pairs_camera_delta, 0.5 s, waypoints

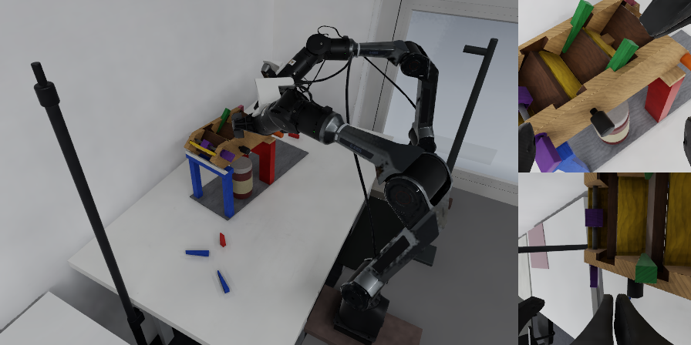R 3 -174 978, -69 73 -5, 33 38 86, 0. L -9 -110 884, -30 3 95, 95 -13 30, 88. Camera 775, 0 -78 -63

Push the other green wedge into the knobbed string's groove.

R: position x=+3 y=+4 z=+0 rotation rx=-3.5 ry=-0.3 rz=-2.2 | L: position x=+0 y=+0 z=+0 grip=+1
